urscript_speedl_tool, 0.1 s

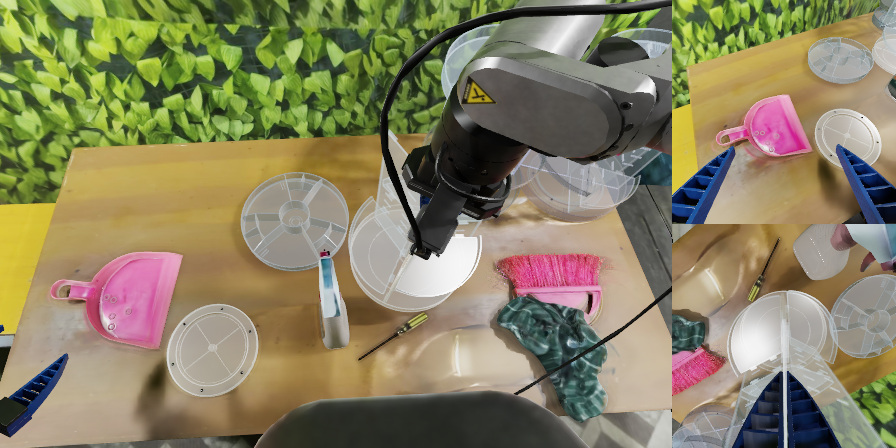R 136 495 266, -5 100 2, -88 -6 47, 2. L -408 541 92, 30 58 76, 94 -1 -35, 102. Camera 754, 0 89 46, 100 0 0

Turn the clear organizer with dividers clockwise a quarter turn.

speedl(in_tool([0.016, 0.030, 0.001, 0.02, -0.09, 0.75]), a=5) # right
rq_move(255) # right
speedl(in_tool([0.000, 0.000, 0.000, 0.00, 0.00, 0.00]), a=5) # left
rq_move(0) # left
